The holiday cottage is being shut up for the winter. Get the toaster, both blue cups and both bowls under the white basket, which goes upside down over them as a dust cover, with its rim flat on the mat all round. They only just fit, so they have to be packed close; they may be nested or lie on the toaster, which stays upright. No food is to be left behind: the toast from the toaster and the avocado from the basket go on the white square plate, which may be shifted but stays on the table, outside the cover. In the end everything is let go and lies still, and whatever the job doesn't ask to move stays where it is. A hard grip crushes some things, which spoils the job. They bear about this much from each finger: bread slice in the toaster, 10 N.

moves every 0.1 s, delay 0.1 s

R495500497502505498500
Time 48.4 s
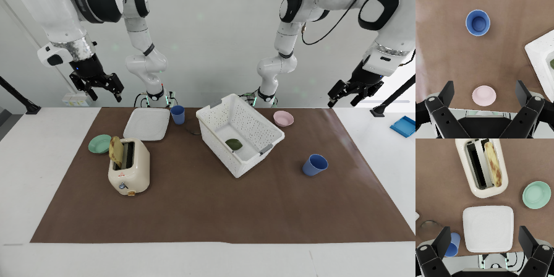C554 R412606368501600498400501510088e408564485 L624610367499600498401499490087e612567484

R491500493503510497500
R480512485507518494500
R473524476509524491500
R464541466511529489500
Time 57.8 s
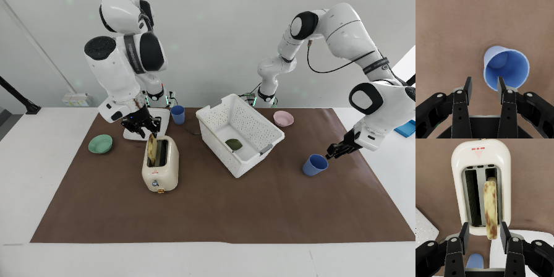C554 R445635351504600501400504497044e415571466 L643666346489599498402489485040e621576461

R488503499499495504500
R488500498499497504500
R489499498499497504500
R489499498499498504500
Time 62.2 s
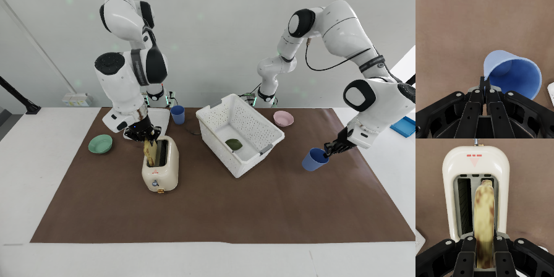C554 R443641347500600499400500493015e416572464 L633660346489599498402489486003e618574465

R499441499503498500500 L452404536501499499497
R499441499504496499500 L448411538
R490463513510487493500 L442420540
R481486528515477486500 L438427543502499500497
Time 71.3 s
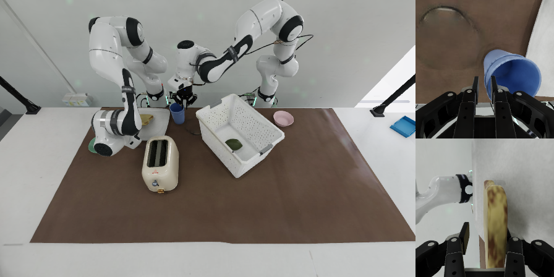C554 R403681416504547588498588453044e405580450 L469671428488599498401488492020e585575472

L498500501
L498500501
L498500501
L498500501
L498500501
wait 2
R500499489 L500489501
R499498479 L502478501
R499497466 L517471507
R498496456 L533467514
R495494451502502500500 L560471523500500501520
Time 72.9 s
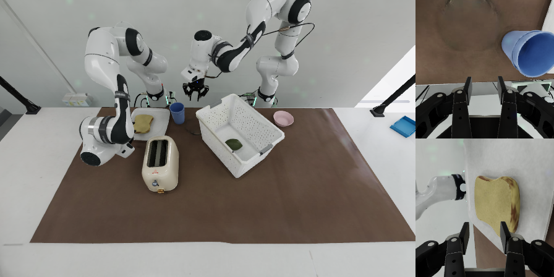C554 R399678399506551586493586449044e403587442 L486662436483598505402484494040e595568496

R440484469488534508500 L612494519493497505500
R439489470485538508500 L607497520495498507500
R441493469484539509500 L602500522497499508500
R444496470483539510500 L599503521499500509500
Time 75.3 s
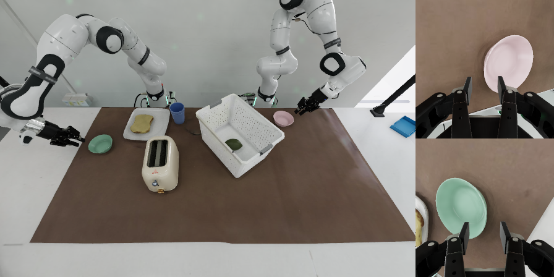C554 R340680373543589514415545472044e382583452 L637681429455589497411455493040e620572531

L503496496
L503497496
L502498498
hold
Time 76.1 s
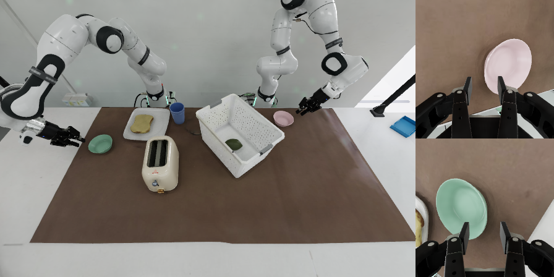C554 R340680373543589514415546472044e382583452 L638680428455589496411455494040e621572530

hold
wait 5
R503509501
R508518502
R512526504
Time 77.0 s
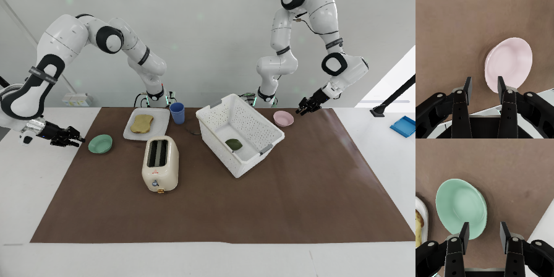C554 R340680373543589514415545472044e382583452 L637680428455589497411455494040e621572530

R514531506
R514528506
R512523505
R509515503
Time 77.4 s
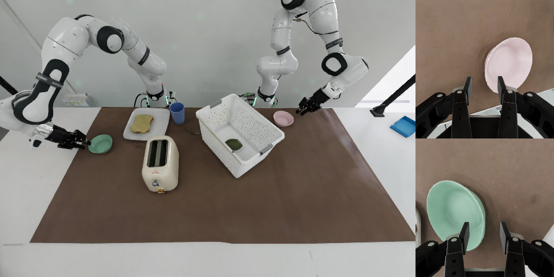C554 R343688374543589514415545473044e383583452 L637680428455589497411455494040e621572530

R506508502
R504504501500499500460
R503502500500499500460
R503502500500499500460
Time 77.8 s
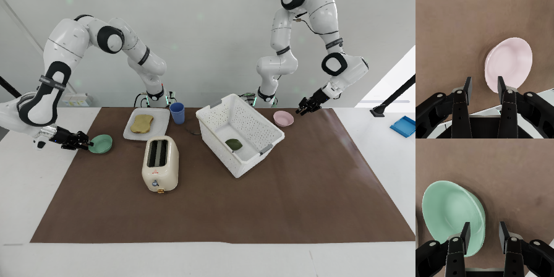C554 R344690375543589515415546473033e383583452 L637680428455589497411455494040e621572530

R503502500500499500475
R503502500500499500490
R502502501
R501502501
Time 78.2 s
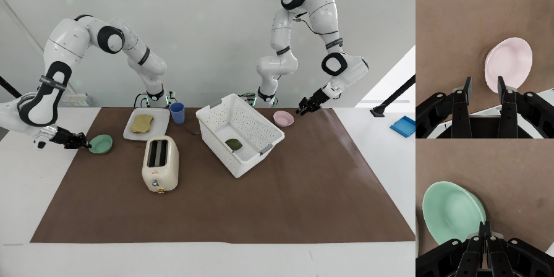C554 R345690374543589515415546473003e383583452 L637680428455589497411455494040e621572530

R501502502
R500502502
R499502502
R499502502
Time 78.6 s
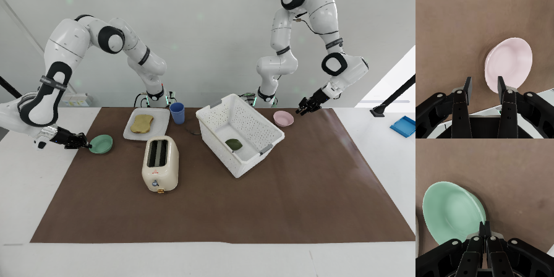C554 R345690374543589515415546472003e384583451 L637680428455589497411455494040e621572530

R499502502
R504490500
R509479499
R528467492
R547456485
R565443479
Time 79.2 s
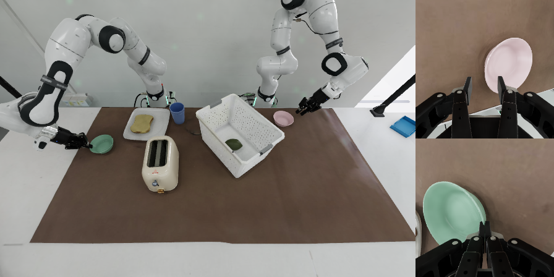C554 R348688373543589515416546471003e385582452 L637680428455589497411455494040e621572530

R577436476
R581432476
R581432478
R578432479
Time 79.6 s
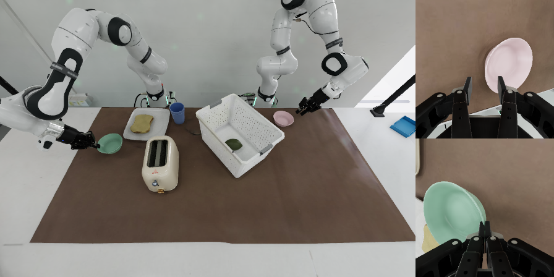C554 R370674364543589515416545470003e393577456 L638680428455589497411455494040e621572530

R575432478501502500497
R574434476
R575436473
R578444471
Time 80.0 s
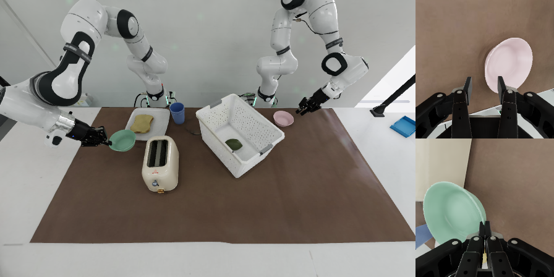C554 R398655356543589515416545469003e400574459 L638680428455589497411455494040e621572530

R581451470
R579468470501501500497
R575484469
R559503472
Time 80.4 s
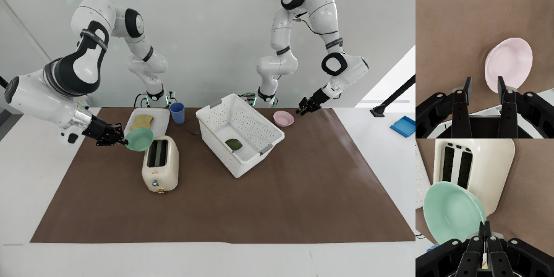C554 R420645350543589515417545468003e405574458 L638680428455589497411455494040e621572530

R545515473502502500497
R524511479502503500497
R510502484501504500497
R502493488501504500497
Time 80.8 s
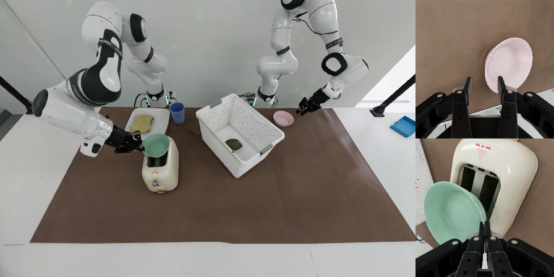C554 R435651345542589517417545468003e408577453 L638680428455589497411455494040e621572530

R500487491500504500497
R500486492500503500497
R500487493500503500497
R500489494
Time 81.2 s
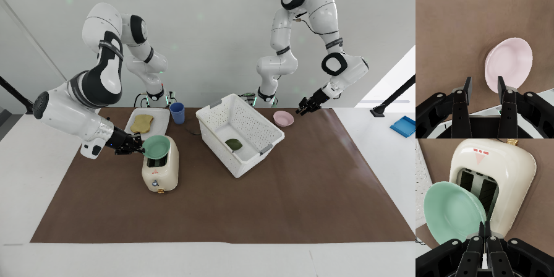C554 R435650343542589515416545469003e408578452 L638680428455589497411455494040e621572530

R500493497
R500498499
hold
R500503500
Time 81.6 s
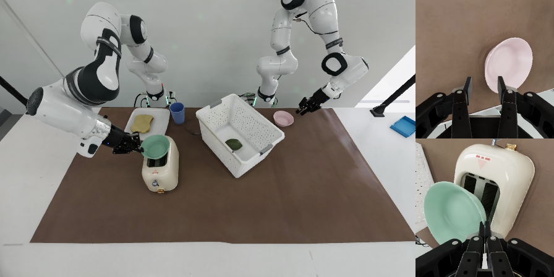C554 R435648342543589515416545470003e408579451 L638680428455589497411455494040e621572530

R500502501
hold
hold
hold
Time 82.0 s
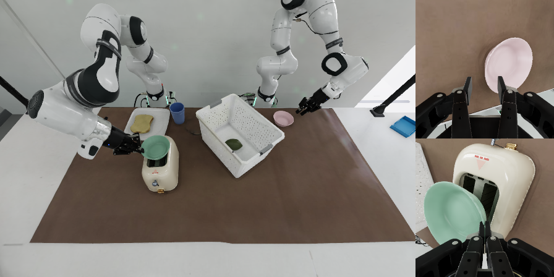C554 R435649342543589516416546470003e408579451 L638680428455589497411455494040e621572530

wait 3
R499504501501500499497
R499509501
R499512500
R500515500
R500513500
R500509499
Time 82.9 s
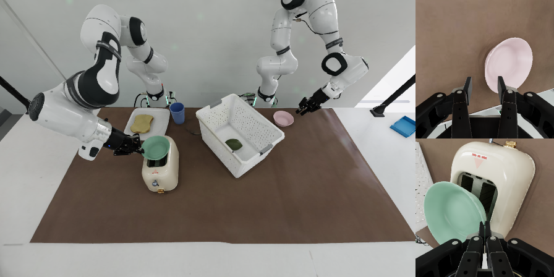C554 R435650343543589517416546471003e407579450 L638680428455589497411455494040e621572530

R500506499
R500505498
R500504498499500498517
R500504498499500498517
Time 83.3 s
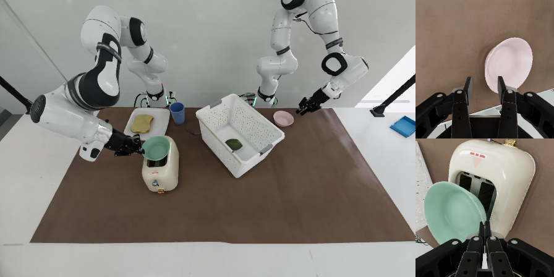C554 R435651343543589517416546472003e407580450 L638680428455589497411455494040e621572530

R501504499499500498516
R501504499
R502503500
hold
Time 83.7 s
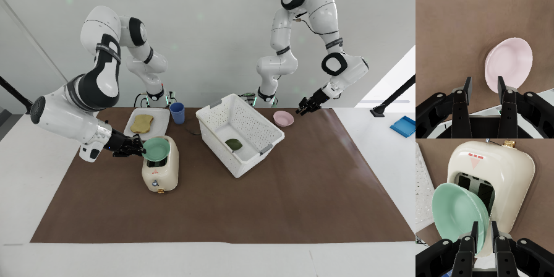C554 R434652342544588517416547472020e407580450 L638680428455589497411455494040e621572530

hold
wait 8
R495489498
R490479497
R491463497499498501500
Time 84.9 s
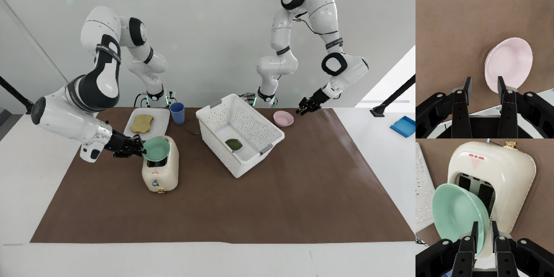C554 R434652342545588516417547471020e407580450 L638680428455589497411455494040e621572530

R493451500498495502500
R518450510495489504540
R541454520493484507540
R563468531491480510540
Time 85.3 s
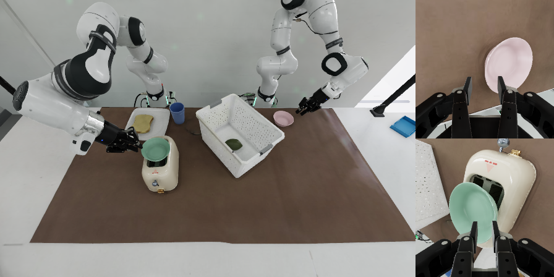C554 R436639342545588515419547465028e407579451 L637680428455589497411455494040e621572530

R575480538490478512540
R579493541489479512540
R576502542489479511528
R572507542489480511516
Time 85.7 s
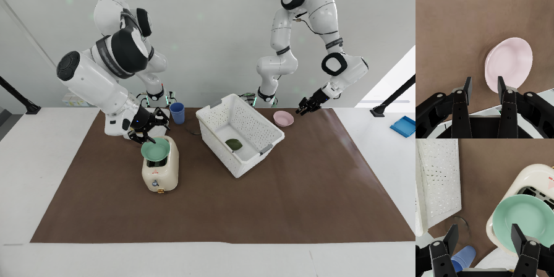C554 R462631351536592514426537443078e414575458 L637680428455589497411455494040e621572530

R569508541488480511500
R569508539488481511500
R569507538488481510500
R570509536488481510500
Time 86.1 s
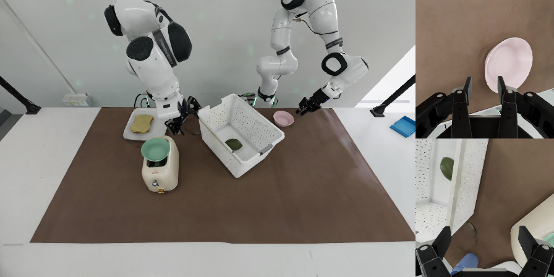C554 R488633363526596510438525425087e421572465 L637680428455589497411455494040e621572530

R570511534487482510500
R569520530487482510500
R570528527486481510500
R565545519487481510500
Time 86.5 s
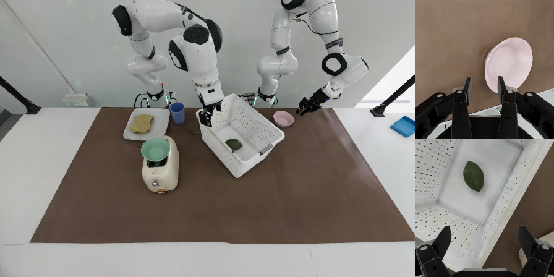C554 R512636375518598503456511411087e427572468 L637680428455589497411455494040e621572530

R562559513487482510500
R548571503488484509500
R536577497489486508500
R521571492492489506500
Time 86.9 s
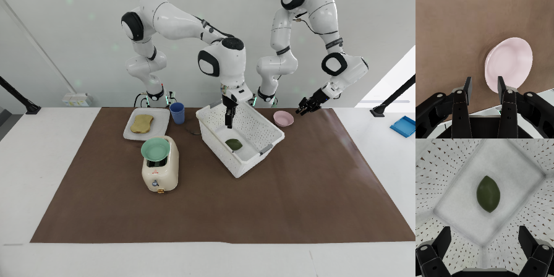C554 R533655383510599493477496403087e435576465 L637680428455589497411455494040e621572530

R510561489493492505500
R503537489495495504500
R499517491496497504500
R499504493496498503500
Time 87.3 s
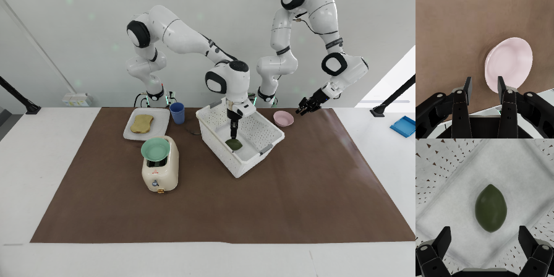C554 R536671382508599491483492402087e439580462 L637680428455589497411455494040e621572530

R499498493496498503500
R499498493496498502500
R499499494497499502500
R499499495497499502500
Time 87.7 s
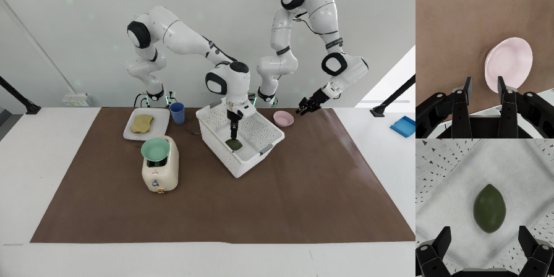C554 R536671381508599490484491402087e439580461 L637680428455589497411455494040e621572530

R499499496
R500499497
R500500498
hold
